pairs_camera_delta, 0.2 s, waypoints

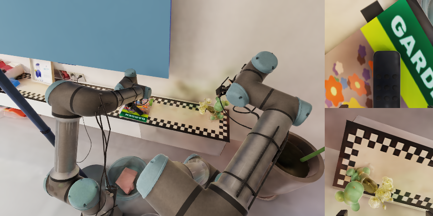R 329 -62 821, -2 28 96, -100 4 -3, 87. L -204 -12 1266, 1 70 71, -73 49 -48, 87. Camera 951, 0 -70 -72

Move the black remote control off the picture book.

R: grip=+1 | L: position x=-1 y=+6 z=+7 rotation rx=+0.3 ry=-0.2 rz=+0.2 grip=-25
